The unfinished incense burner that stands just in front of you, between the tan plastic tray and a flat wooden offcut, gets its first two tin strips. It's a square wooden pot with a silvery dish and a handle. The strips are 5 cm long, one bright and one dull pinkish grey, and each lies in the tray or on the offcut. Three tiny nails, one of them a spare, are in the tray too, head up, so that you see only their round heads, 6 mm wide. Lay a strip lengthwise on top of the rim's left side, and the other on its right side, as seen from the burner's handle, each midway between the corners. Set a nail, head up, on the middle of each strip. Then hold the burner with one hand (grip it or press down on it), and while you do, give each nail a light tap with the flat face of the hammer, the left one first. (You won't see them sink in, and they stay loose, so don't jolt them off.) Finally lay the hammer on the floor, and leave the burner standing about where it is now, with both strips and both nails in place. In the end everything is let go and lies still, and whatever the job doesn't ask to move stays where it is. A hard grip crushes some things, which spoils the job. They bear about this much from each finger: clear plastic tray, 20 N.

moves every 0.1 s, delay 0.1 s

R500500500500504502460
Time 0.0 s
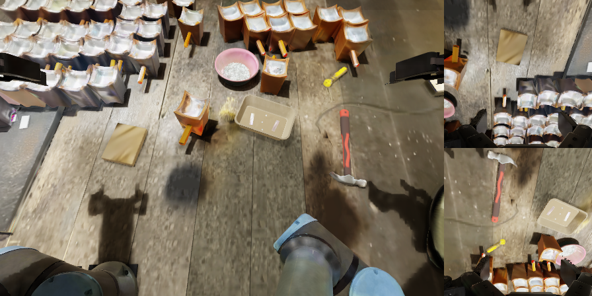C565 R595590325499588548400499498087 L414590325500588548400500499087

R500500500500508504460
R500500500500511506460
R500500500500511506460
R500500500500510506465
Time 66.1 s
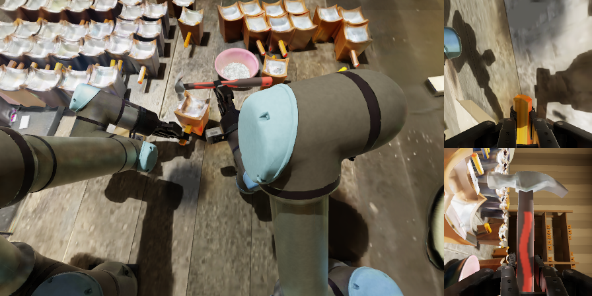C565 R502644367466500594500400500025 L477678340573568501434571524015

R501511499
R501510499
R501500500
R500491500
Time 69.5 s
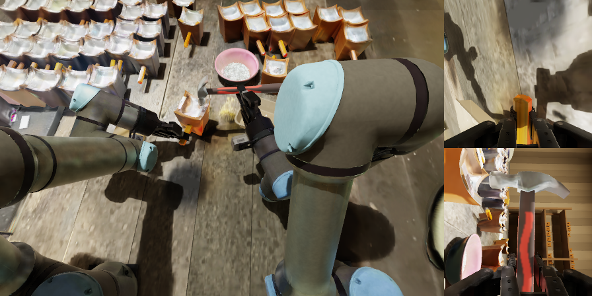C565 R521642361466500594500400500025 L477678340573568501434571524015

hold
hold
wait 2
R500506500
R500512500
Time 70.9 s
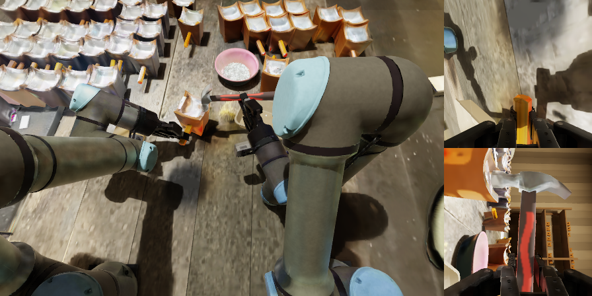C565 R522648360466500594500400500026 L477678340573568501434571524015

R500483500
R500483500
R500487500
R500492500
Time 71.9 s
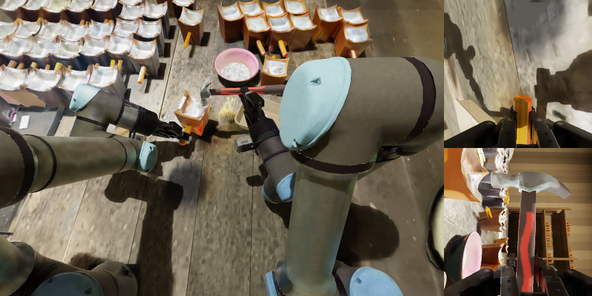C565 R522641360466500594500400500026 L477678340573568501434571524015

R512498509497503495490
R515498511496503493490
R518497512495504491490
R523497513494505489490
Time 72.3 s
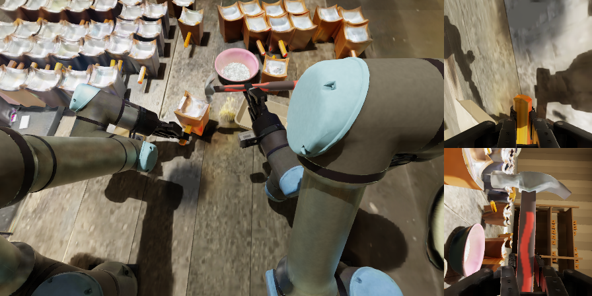C565 R527641364470508595492400505026 L477678340573568501434571524015

R525497512494505488490
R529498511493505488490
R531499508491505487490
R533500505490505486490
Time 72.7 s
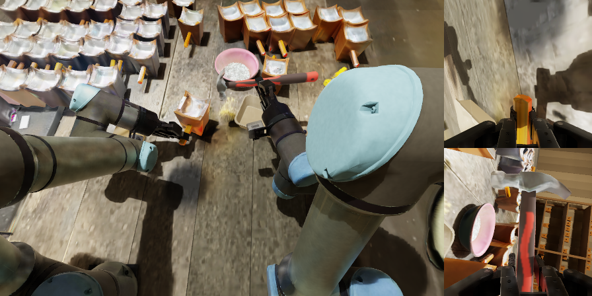C565 R536640368477520595478404515026 L477678340573568501434571524015

R534500502489504485490
R536502499489503485490
R536502494488503485490
R536505490488502485490
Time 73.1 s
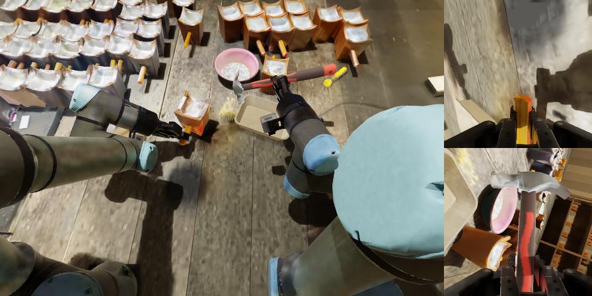C565 R549641367487537592461413530026 L477678340573568501434571524015

R535505485487501485490
R534507481486500486490
R531508477486500486490
R529509473486499487490
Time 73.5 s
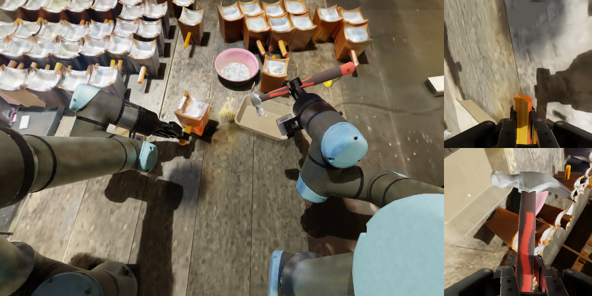C565 R561643361496554584447427544026 L477678340573568501434571524015

R527510471486498488490
R525510468486498489490
R521512467486498490490
R518512466487497491490
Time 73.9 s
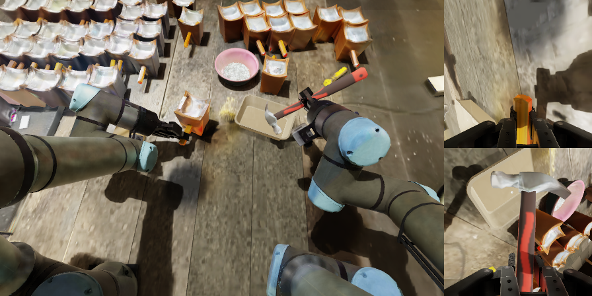C565 R569647351502567575438442553026 L477678340573568501434571524015

R515512467487497493490
R513511468488496494490
R511511470489497495490
R509510473491497495490
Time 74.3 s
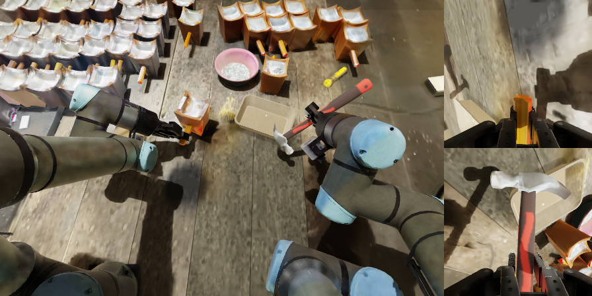C565 R574651339505577563431457558026 L477678340573568501434571524015

R506509477493497496490
R504507481494497497490
R503505486495498499490
R502503491497499499490
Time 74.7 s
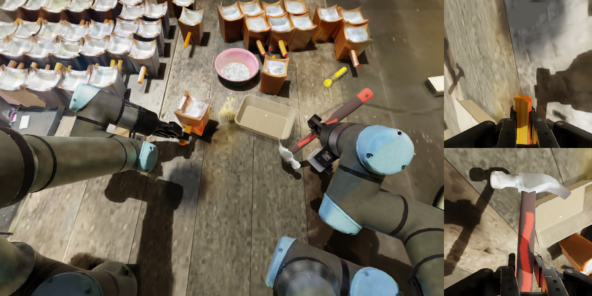C565 R576654331507582556427466559026 L477678340573568501434571524015

R502501496
hold
hold
hold
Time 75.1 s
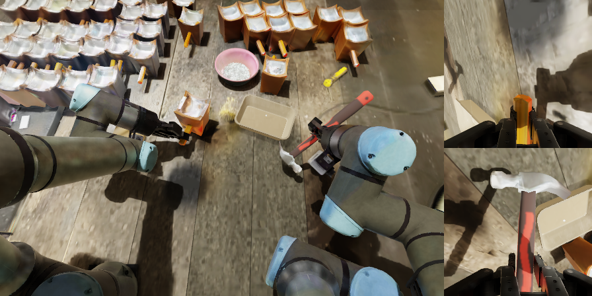C565 R576654330507583555426467559026 L477678340573568501434571524015

hold
R503502502498499500490
R512508505492497498490
R525517510484493496490
R538527513477489494490
R546535513472484495490
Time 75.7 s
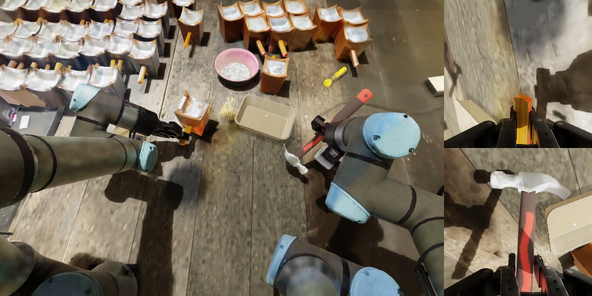C565 R582658332507589545422477558026 L477678340573568501434571524015

R551541511468481496490
R553545507466478499490
R552547503467477503490
R548545498469477507490
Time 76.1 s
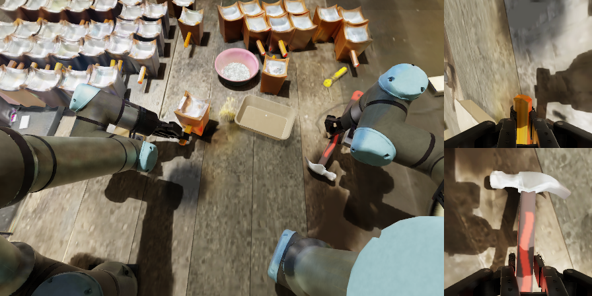C565 R602675335503600503408502539026 L477678340573568501434571524015

R540540496474480508490
R531532495480484507490
R519521496488490505490
R509509498494495503490
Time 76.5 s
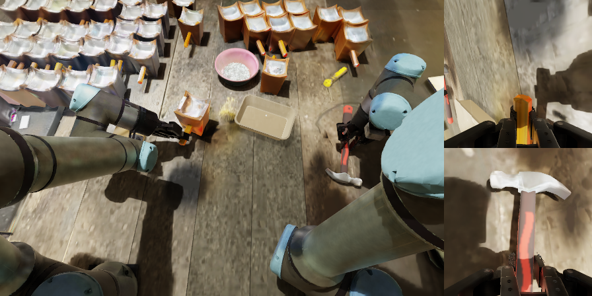C565 R614686334497597478402501519026 L477678340573568501434571524015

R502502499
hold
hold
hold
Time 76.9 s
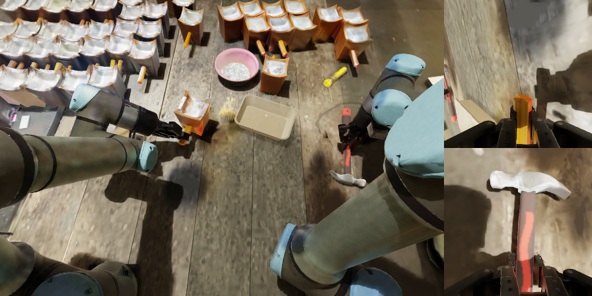C565 R615688333496597474401500517026 L477678340573568501434571524015

R500504500
R500508500
R500507500500500500524 L500500500500500500525
R499504499500500500524 L500500500500500500525
R499501499500500500524 L500499500500500500525
R499501499500500500518 L500499500500500500516
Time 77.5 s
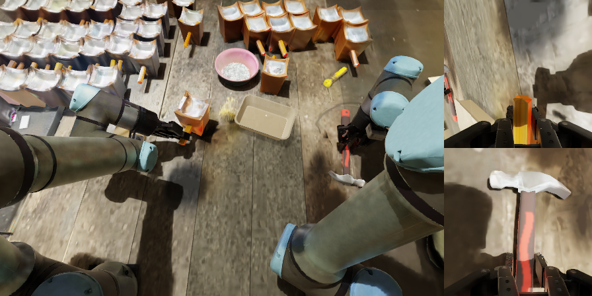C565 R615689333496597475401500517044 L477678340573568501434571524035

R500500500500500500505 L500499500500500500505
R500500500
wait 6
R500495500 L496496500
R500490500 L492492500
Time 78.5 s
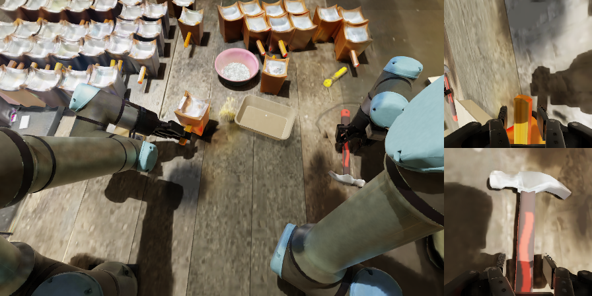C565 R615689333496597475401500517049 L477677340573568500434571524040

R500485500 L488488500
R500485501 L489487500
R500485501 L489487500
R500486501 L490488500
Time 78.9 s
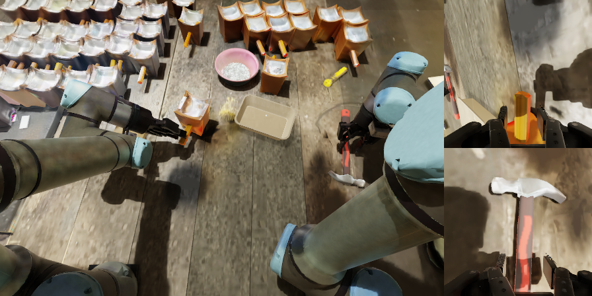C565 R615685333496597474401500517049 L473673340573568501433571524040

R500484500 L492487500
R500483500 L495485500
R500482501 L497484500
R500483501 L497484500
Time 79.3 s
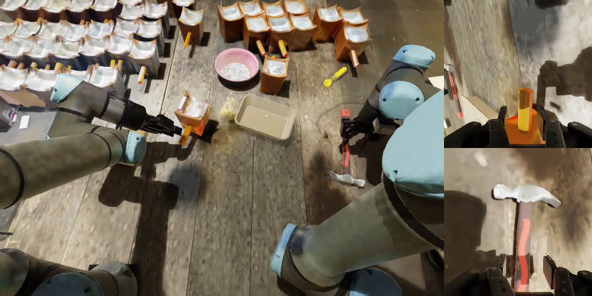C565 R615680333496597474401500517049 L471669340573568501433571524040

R500483501 L497485500
R500489501 L498490500
R500494501 L499496500
hold
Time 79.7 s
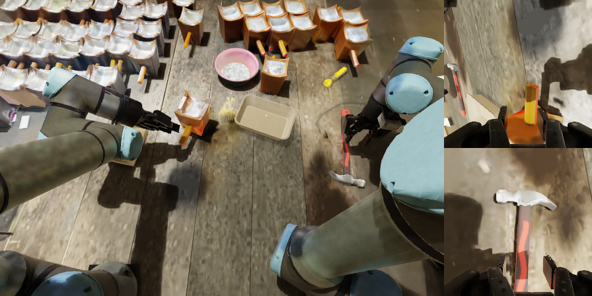C565 R615675333496597475401500517049 L470664340573568501434571524040

hold
hold
hold
hold
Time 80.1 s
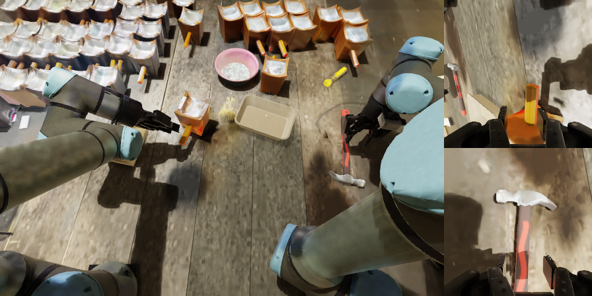C565 R615675333496597475401500517049 L470664340573568501434571524040

hold
hold
hold
hold
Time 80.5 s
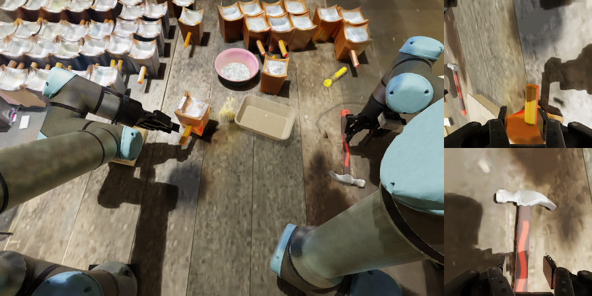C565 R615675333496597475401500517049 L470664340573568501434571524040

hold
hold
hold
hold
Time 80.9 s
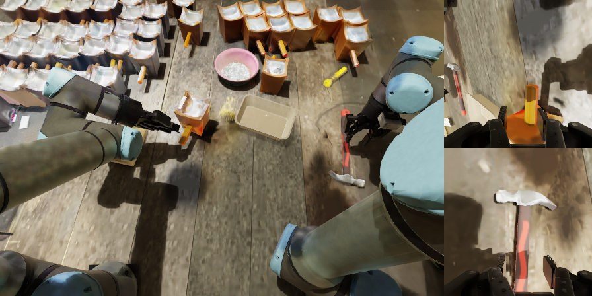C565 R615675333496597475401500517049 L470664340573568501434571524040

done
